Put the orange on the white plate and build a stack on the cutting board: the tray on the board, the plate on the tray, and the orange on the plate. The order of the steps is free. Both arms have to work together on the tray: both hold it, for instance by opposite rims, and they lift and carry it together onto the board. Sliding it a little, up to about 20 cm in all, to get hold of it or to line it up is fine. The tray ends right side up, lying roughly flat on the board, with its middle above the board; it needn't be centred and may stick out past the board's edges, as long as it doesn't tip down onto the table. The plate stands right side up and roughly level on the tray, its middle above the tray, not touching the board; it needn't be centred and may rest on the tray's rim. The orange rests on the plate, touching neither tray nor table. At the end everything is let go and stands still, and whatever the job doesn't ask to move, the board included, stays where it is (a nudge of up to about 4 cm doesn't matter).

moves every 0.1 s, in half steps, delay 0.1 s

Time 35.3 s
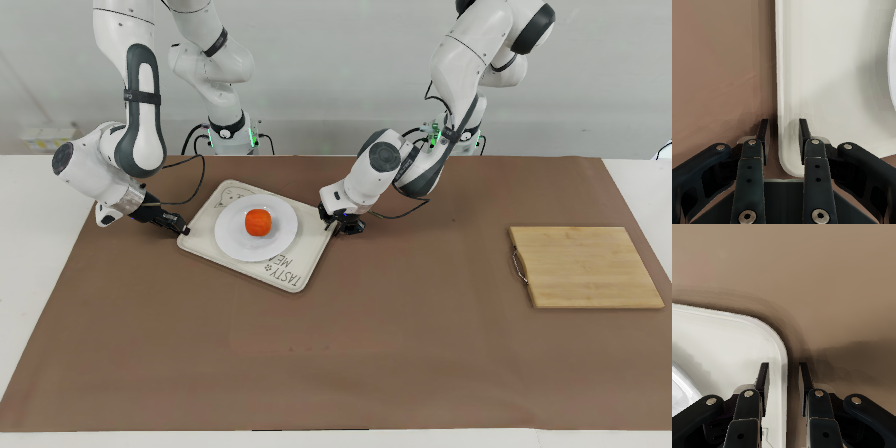C555 R398720396539592512412533535026e402589481 L500720398469594513413467537027e593601464

R504504501501500498494 L502506501499498497493
R506504499501500498494 L497506501499498497493
R508504498501500498487 L496506502499498497485
R509504497500500500492 L493506503501496498491
R509502497500500500480 L493504503501496498479
R507504497502500501486 L496504502501496498486
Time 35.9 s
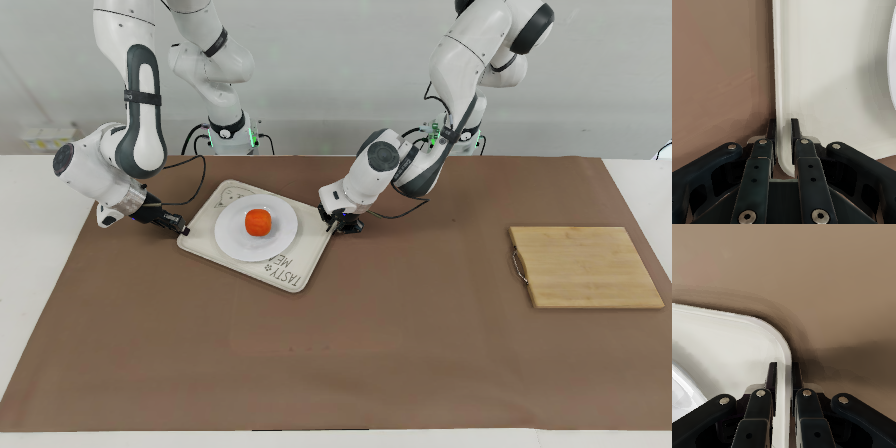C555 R399720395539591512412533535013e402589480 L499720399470594512413467537014e593602464

R506504499502500501487 L497504501501496498486
R506504499502500501487 L497504501501498498486
R507504497 L497504501
R507504497 L497504501
R507504497 L497504501
R507504497 L497504501
R507504497 L497504501
R507504497 L497504501
R507504497 L497504501
R507504497 L497504501
R507504497 L497504501
R507504497 L497504501
R507504497 L497504501
R507504497 L497504501
R507504497 L497504501
R506492499 L497494501
R503480502 L497482501
R504464501 L497466501
R504450501 L497452501
R512430501 L504432501
